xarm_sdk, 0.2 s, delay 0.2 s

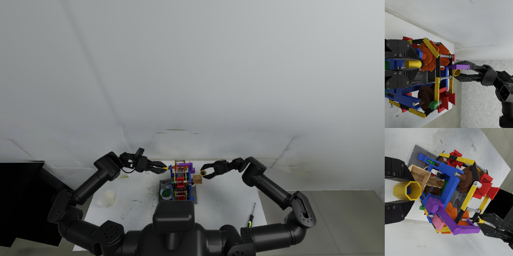R 394 -163 262, 13 65 -75, 87 29 40, 35. L 407 87 298, 4 -87 -49, -100 -5 0, 16. Camera -91 -56 1232, 67 -3 -74, -2 -100 2
right.set_servo_cartesian([394.0, -163.4, 262.3, 151.7, -31.9, 124.2])
right.set_gripper_position(279)
left.set_servo_cartesian([406.7, 86.7, 298.2, 179.7, -60.4, -87.0])
left.set_gripper_position(125)

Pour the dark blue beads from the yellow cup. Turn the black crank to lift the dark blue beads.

right.set_servo_cartesian([406.0, -153.0, 260.7, 151.8, -31.3, 126.5])
right.set_gripper_position(0)
left.set_servo_cartesian([407.1, 86.7, 298.6, 179.9, -60.4, -87.1])
left.set_gripper_position(83)
